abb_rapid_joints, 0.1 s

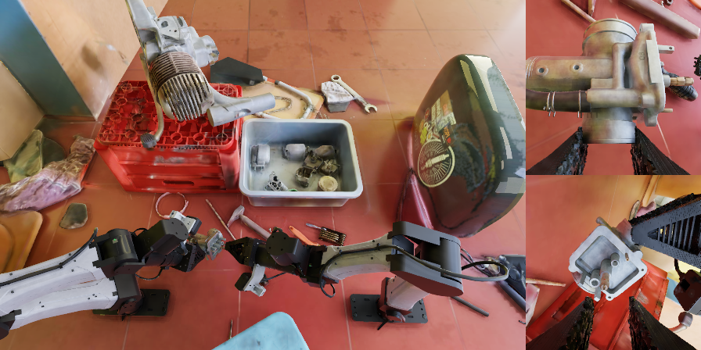R joints 76 92 36 36 5 -110, 123 75 136, 31 88 -36, -24 44 86, 28. L joints -61 43 33 -47 -3 -44, 107 169 118, 29 -45 -85, -35 -87 34, 33. Camera -169 -14 946, 54 1 -84, 2 -100 0
T_ROB_R: MoveAbsJ [76.2,92.3,35.8,35.5,4.7,-109.7], vmax, fine, tool0;
T_ROB_R: g_MoveTo 28.3;
T_ROB_L: MoveAbsJ [-61.1,43.3,32.6,-46.8,-2.8,-43.7], vmax, fine, tool0;
T_ROB_L: g_MoveTo 32.8;

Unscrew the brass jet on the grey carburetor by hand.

T_ROB_R: MoveAbsJ [72.4,84.5,33.5,29.4,1.5,-111.8], vmax, fine, tool0;
T_ROB_R: g_MoveTo 44.1;
T_ROB_L: MoveAbsJ [-87.6,44.9,29.0,-47.5,-21.1,-65.5], vmax, fine, tool0;
T_ROB_L: g_MoveTo 0.0;
